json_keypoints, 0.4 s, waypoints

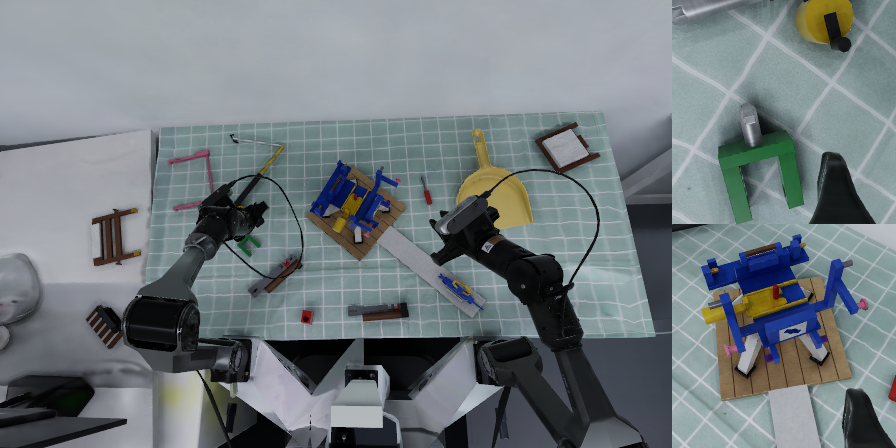R 249 -159 282, 59 48 -64, 63 -77 1, 20. L 314 269 75, 28 -2 -96, 56 -81 18, 34. Camera 0 -11 1062, 30 6 -95, 1 -100 -6
{"right": {"points": [177.9, -217.2, 359.0, 236.6, -144.0, 281.6, 261.8, -174.9, 281.8]}, "left": {"points": [280.9, 271.6, 190.4, 329.3, 247.1, 80.1, 299.2, 290.5, 70.3]}}

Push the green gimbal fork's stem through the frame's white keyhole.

{"right": {"points": [179.3, -218.5, 357.4, 239.3, -145.6, 280.6, 264.4, -177.1, 280.9]}, "left": {"points": [310.5, 325.4, 195.3, 319.6, 292.1, 77.1, 280.1, 329.7, 76.1]}}
